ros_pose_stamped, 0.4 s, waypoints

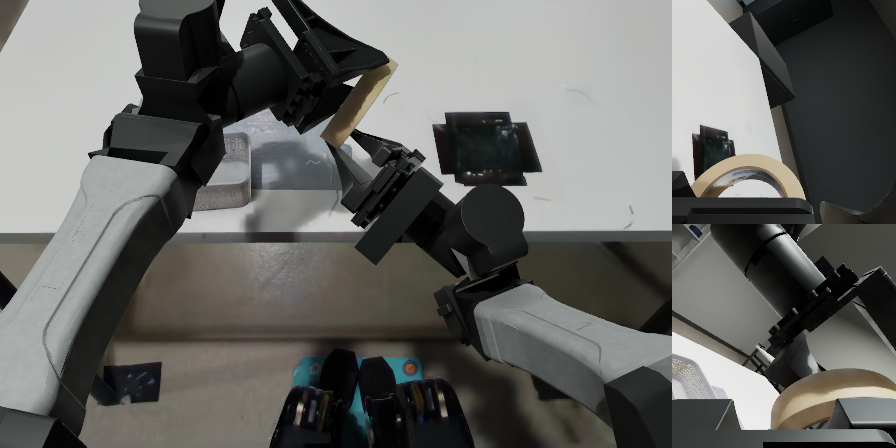R 516 32 156, 58 76 30, 45 -61 66, 19. L 523 7 232, 66 -74 -14, -23 -38 89, 62. Camera 71 31 611, 58 1 -81, 0 -100 -1
right_pose: {position: {x: 0.5157, y: 0.0316, z: 0.1558}, orientation: {x: -0.393, y: -0.440, z: -0.805, w: 0.065}}
right_gripper: {position: 0.0194}
left_pose: {position: {x: 0.5225, y: 0.0071, z: 0.2324}, orientation: {x: 0.747, y: 0.108, z: 0.362, w: 0.547}}
left_gripper: {position: 0.0616}

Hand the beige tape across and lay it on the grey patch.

right_pose: {position: {x: 0.5158, y: 0.0316, z: 0.1591}, orientation: {x: -0.391, y: -0.438, z: -0.807, w: 0.064}}
right_gripper: {position: 0.0000}
left_pose: {position: {x: 0.5336, y: -0.0068, z: 0.2368}, orientation: {x: 0.746, y: 0.109, z: 0.359, w: 0.550}}
left_gripper: {position: 0.0628}
